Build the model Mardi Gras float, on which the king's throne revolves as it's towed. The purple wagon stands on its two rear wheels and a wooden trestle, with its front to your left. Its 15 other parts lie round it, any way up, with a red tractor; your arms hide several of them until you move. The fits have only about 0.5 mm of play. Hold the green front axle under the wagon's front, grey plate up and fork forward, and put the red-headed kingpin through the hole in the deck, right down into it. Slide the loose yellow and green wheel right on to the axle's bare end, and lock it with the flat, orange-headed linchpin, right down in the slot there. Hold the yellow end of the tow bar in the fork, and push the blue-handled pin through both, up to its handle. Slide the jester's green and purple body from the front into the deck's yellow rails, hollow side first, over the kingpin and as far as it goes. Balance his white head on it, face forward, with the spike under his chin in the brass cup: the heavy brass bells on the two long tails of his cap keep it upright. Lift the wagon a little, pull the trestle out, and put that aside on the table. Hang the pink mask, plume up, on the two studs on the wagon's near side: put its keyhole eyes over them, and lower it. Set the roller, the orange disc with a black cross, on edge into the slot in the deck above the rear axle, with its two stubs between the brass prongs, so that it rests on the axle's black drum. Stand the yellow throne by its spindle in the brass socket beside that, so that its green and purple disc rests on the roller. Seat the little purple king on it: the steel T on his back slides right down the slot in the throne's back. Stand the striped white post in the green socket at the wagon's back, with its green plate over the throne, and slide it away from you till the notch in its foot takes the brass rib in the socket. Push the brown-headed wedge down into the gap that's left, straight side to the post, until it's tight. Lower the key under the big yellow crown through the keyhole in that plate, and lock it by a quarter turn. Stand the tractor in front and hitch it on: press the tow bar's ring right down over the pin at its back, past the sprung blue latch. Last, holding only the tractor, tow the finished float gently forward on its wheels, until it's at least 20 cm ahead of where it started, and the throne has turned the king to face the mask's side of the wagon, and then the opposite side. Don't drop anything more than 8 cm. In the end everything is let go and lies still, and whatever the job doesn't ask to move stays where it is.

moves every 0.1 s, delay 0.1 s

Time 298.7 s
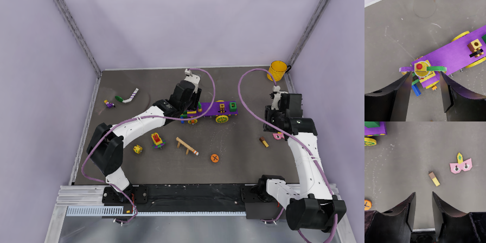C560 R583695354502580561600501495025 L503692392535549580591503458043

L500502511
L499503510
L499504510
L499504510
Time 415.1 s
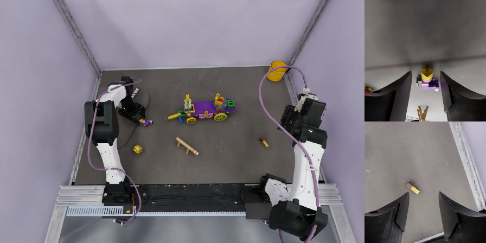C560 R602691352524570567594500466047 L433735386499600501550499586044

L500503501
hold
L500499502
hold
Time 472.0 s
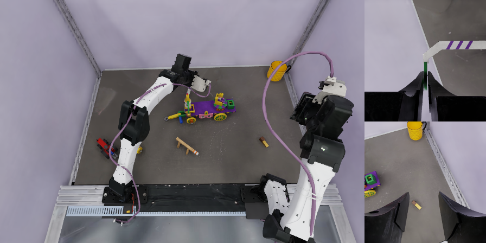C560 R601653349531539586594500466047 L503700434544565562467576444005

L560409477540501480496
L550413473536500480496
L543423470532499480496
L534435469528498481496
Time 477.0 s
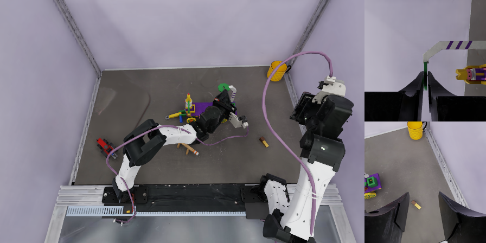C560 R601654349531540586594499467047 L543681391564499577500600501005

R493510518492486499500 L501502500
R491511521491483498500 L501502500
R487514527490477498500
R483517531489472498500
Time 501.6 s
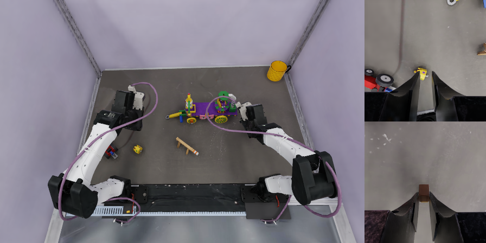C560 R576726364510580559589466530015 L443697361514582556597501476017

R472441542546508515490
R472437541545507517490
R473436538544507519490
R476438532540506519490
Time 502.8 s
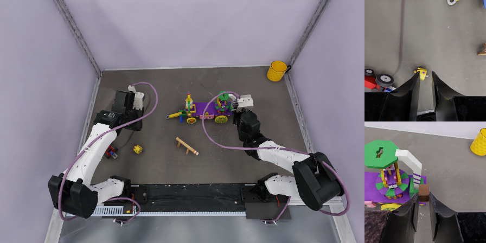C560 R556702383500517599599490502015 L443697361514582556597501476017

R494468510518501512490
R496473510516501510490
R497476509514501509490
R498482509512501507490
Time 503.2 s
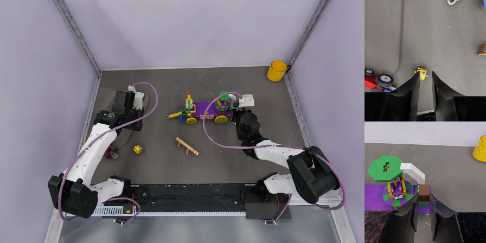C560 R554699386500509600600497501015 L443697361514582556597501476017

R500486508511501506490
R501493508508501504490
R502499507506501503490
R502494505506500503490
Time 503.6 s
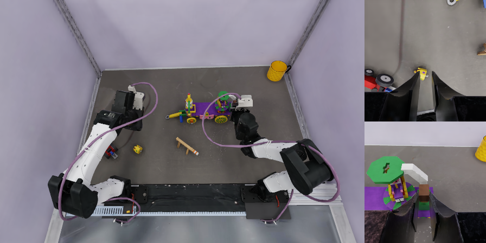C560 R553702387500507600600498501015 L443697361514582556597501476017

R502488504507500503490
R503487502506500503490
R502487502506501503490
R502487502506500503490
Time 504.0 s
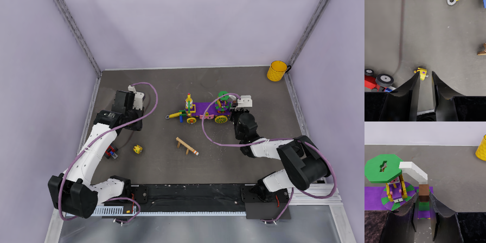C560 R554703388500507600600498500015 L443697361514582556597501476017

R502487502506500503490
R501487501506500503490
R500488501505500502490
R499490501504499502490
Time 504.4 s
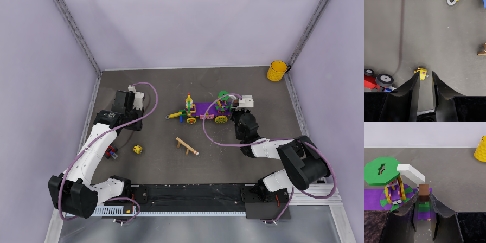C560 R554701388501504600600499499015 L443697361514582556597501476017

R499494501
R499497500
hold
hold
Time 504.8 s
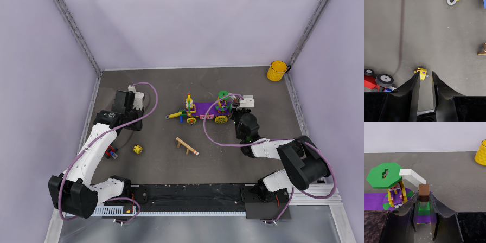C560 R554699389500501600600501500015 L443697361514582556597501476017

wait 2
R499500499
R499500498
R498501497
R498502497
R499503498
R498504498
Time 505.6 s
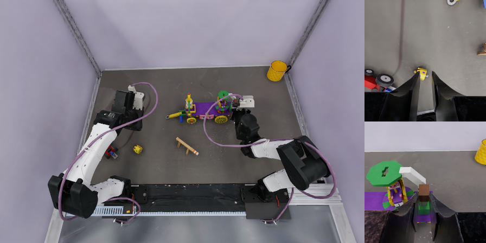C560 R554700388500502600600501500015 L443697361514582556597501476017

R498503499
R498503499
R498503500
R498503500
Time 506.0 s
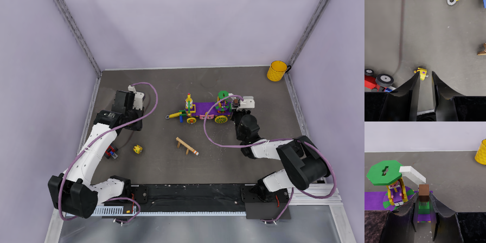C560 R554700388500501600600501500015 L443697361514582556597501476017

R498504500
R498504500
R498504500
R499502500
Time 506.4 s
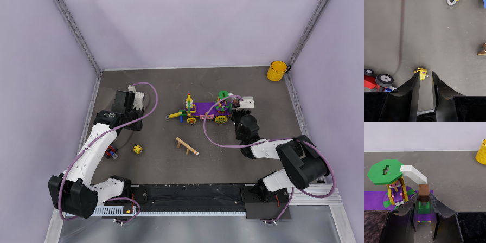C560 R554701388499501600600501501015 L443697361514582556597501476017

hold
hold
hold
hold
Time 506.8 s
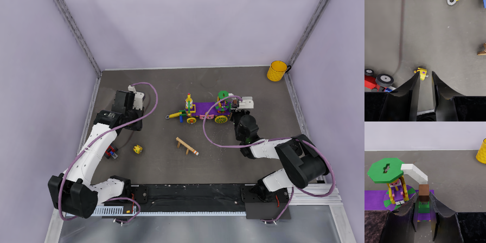C560 R554701388500502600600501500015 L443697361514582556597501476017

hold
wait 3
R499499501502500501490
R500502502
R501505502
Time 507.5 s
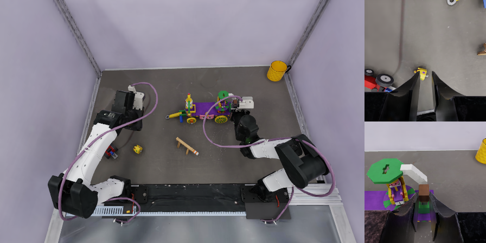C560 R554701388500501600600501500015 L443697361514582556597501476017

R502508502
R502508501
R502509501500500500490
R502511501499500499490
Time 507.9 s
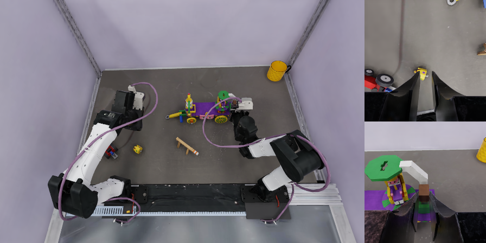C560 R553703389500500600600502500015 L443697361514582556597501476017

R502510500
R502510501497500498490
R502509500496500498490
R502510500496500498490
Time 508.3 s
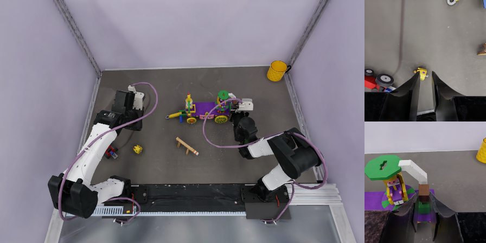C560 R554703389501498600600503499015 L443697361514582556597501476017

R502509500496500498490
R501510500496500498490
R501510500496500498490
R501509500496500498490
R501509500496500498490
R501502500
hold
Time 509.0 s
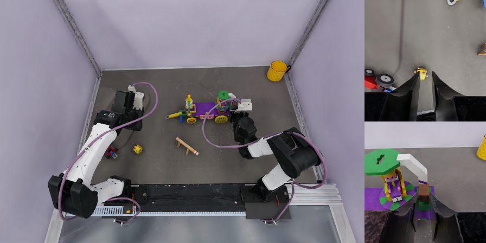C560 R554706389501502600600501499015 L443697361514582556597501476017

hold
R500500501501500500490
R500499501502500501490
R500502501
R500504501
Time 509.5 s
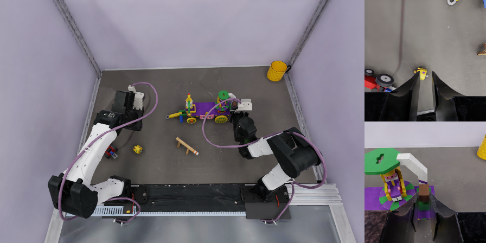C560 R554706389501502600600501499015 L443697361514582556597501476017

R500504501503500501490
R500503500503500501490
R500502500504500502490
R501501499504500502490
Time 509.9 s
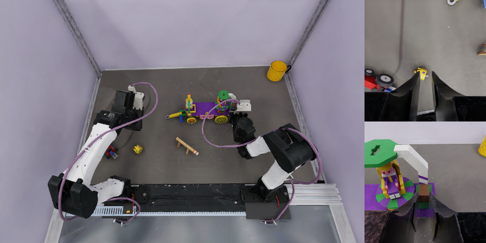C560 R554709389501503600600500499015 L443697361514582556597501476017

R501505499502500501490
R501510499500500500490
R501509499
R501509499
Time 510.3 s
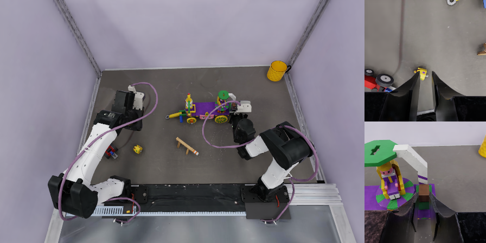C560 R554709389501500600600502499015 L443697361514582556597501476017

R501509498
R501509498
R501509498
R501509498
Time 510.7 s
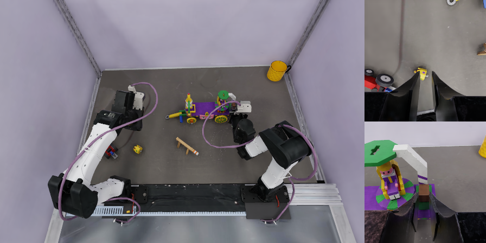C560 R554709389501500600600502499015 L443697361514582556597501476017

R501509498
R501509498497500498490
R501509498497500498490
R501509498497500498490
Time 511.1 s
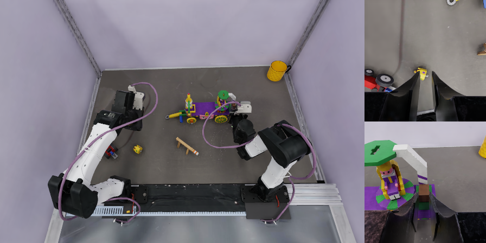C560 R554709389501499600600503499015 L443697361514582556597501476017

R501509498497500498490
R501509498497500498490
R501508498497500498490
R501508498497500498490
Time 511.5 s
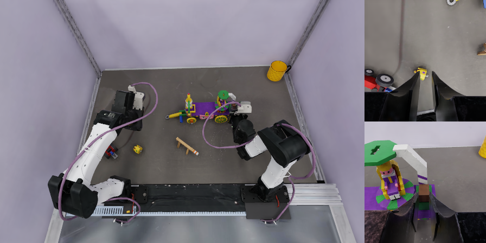C560 R554709389501498600600503499015 L443697361514582556597501476017

R501507499497500498490
R501507499497500498490
R501507499497500499490
R501507499497500499490
R501507499497500499490
R501507499497500498490
R501507499497500498490
R501507499497500498490
R501507499497500499490
R500507499497500499490
R500507500
R500507501499499499490
R500510501498499499490
R500513501497500498490
R500512501496500498490
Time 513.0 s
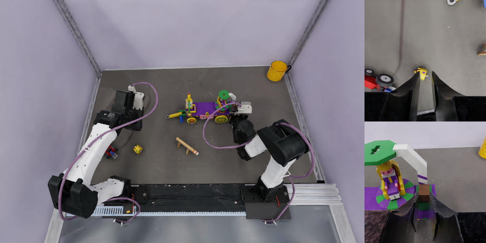C560 R554709390501497600600503499015 L443697361514582556597501476017

R500512501496500498490
R500512500495500498490
R500512500495500498490
R500512500495500498490
R500512500495500498490
R500512500495500498490
R500512500495500498490
R500512500495500498490
R500512500495500498490
R500512501495500498490
R500512501495500498490
R500512500495500498490
R500512500494500497490
R501513499492500496490
R501505500494500497490
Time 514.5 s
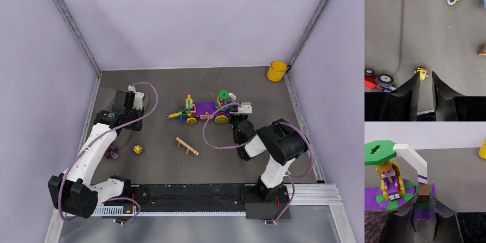C560 R554709390501497600600503499015 L443697361514582556597501476017

R500499500496500498490
R500499500496500499490
hold
hold
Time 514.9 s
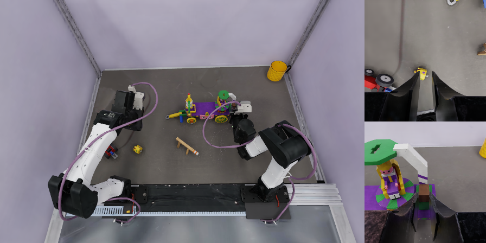C560 R554709390500500600600502500015 L443697361514582556597501476017

hold
hold
hold
hold
